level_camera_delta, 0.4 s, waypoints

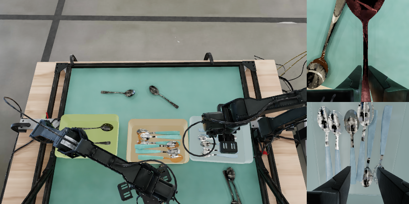R 257 913 275, 0 100 1, 5 -1 100, 29. L -49 949 86, 1 100 0, -93 1 -37, 7. Camera 1016, -2 91 42, 100 2 0

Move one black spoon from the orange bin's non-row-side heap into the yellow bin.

R500500500500500500501 L399424561499444501493
